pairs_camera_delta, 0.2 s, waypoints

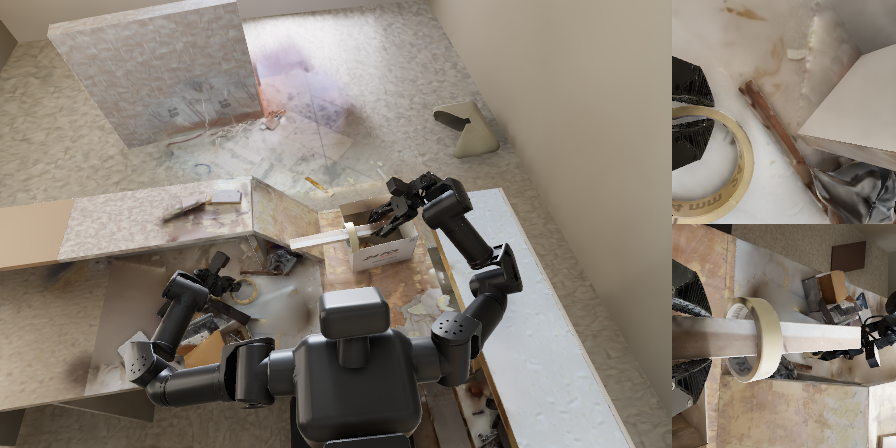R 117 18 1200, -67 52 53, -21 -82 54, 38. L -394 238 1452, 32 13 94, 81 49 -34, 12. Camera 1356, -3 -55 -84

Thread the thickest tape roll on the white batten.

R: position x=+0 y=+0 z=+0 rotation rx=+0.0 ry=+0.1 rz=+0.0 grip=-38 | L: position x=+0 y=+1 z=+0 rotation rx=-0.4 ry=+0.2 rz=+0.0 grip=-12
